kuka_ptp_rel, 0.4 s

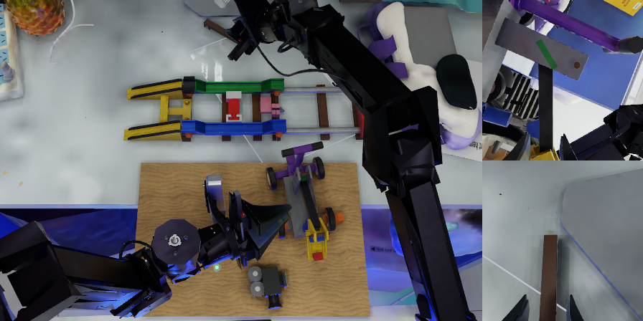R joints 19 148 125 -19 -26 -23, 599 -16 40, 47 62 -63, 80 -60 1, 22. L joints -60 104 28 69 6 -110, 211 -80 104, 42 -90 -12, 40 6 92, 19. Camera -5 -2 855, 37 -2 -93, -4 -100 1

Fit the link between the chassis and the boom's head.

R: PTP_REL {A1 0.53, A2 2.99, A3 3.97, A4 -1.07, A5 0.36, A6 0.37}
R: GRIP(23.3)
L: GRIP(18.9)
